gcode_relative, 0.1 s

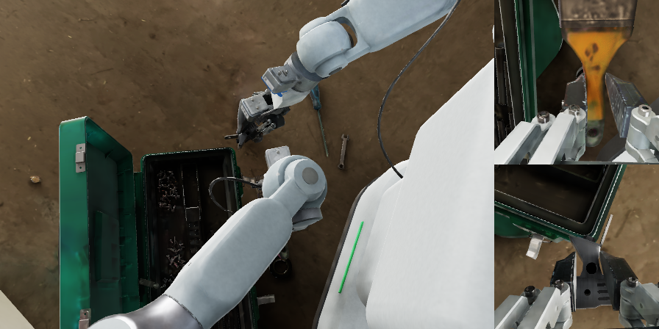R 351 -175 214, 36 42 -83, 80 -60 5, 23. L 211 -15 204, 2 2 -100, -83 -56 -3, 18. Camera 218 146 1100, 11 -28 -95, -93 -37 0

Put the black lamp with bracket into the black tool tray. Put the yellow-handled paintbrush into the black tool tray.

T1 G91 G1 X2.7 Y8.8 Z2.9 A-0.1 B-0.4 C3.9 S0.0
T2 G91 G1 X6.8 Y9.7 Z0.5 A0.1 B0.2 C-0.5 S0.0
